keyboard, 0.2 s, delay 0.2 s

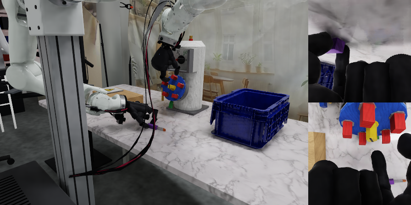R 82 163 963, 63 75 18, 77 -62 -13, 28, tips -17 -138 197, -5 -168 191, -30 -138 94, -13 -136 83, 2 -128 80. L -17 361 860, 49 79 -37, 60 1 80, 14, tips -27 155 182, -17 164 176, -29 139 86, -18 136 76, 1 130 70. Camera 371, 0 29 96, 100 0 0

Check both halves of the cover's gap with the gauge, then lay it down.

R> z2 L> a1 r11 w1 x14
